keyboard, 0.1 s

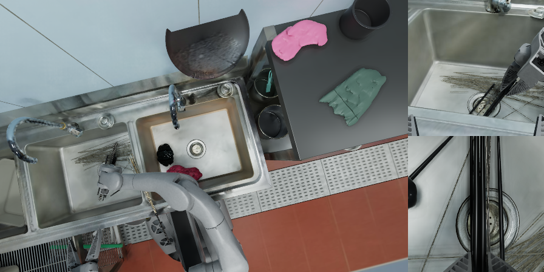R -514 1153 -94, -38 92 2, -90 -38 22, 13. L -513 922 -360, -29 60 75, 93 -1 37, 119. Camera 1249, 0 100 8, 100 0 0

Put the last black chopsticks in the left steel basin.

R> a1 f15 s3 x13
